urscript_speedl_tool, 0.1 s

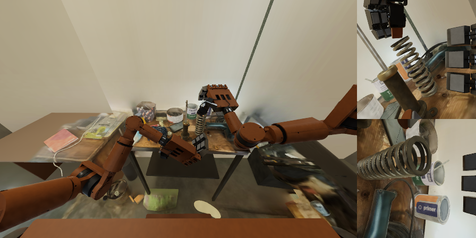R 152 319 546, -26 94 23, -64 1 -76, 92, tips -132 -38 142, -197 -143 126, -174 -174 123, -148 -200 110. L 39 437 411, 11 0 99, 97 -24 -11, 66, tips -134 55 133, -158 129 129, -134 157 128, -107 181 117. Base. Head 0 36. Camera 543, 0 59 81, 100 0 0

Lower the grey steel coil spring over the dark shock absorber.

speedl(in_tool([0.037, 0.017, 0.129, 0.00, 0.00, 0.00]), a=5) # right
rq_move(53) # right
set_thumb([0.000, 0.000, 0.000]) # right
set_index([0.000, 0.000, 0.000]) # right
set_middle([0.000, 0.000, 0.000]) # right
set_ring([0.000, 0.000, 0.000]) # right
speedl(in_tool([0.000, 0.000, 0.000, 0.00, 0.00, 0.00]), a=5) # left
rq_move(119) # left
set_thumb([0.000, 0.000, 0.000]) # left
set_index([0.000, 0.000, 0.000]) # left
set_middle([0.000, 0.000, 0.000]) # left
set_ring([0.000, 0.000, 0.000]) # left
set_base([0.000, 0.000, 0.00])
set_head([0.00, 0.00])
